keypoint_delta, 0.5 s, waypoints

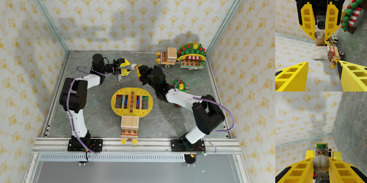R 11 723 562, -59 20 78, 1 97 -24, 22. L -53 736 587, 100 2 9, 1 96 -29, 48. Camera 954, 1 87 49, 100 -1 0

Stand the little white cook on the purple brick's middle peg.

R500500500500521495500479505 L493496497500503500499493499
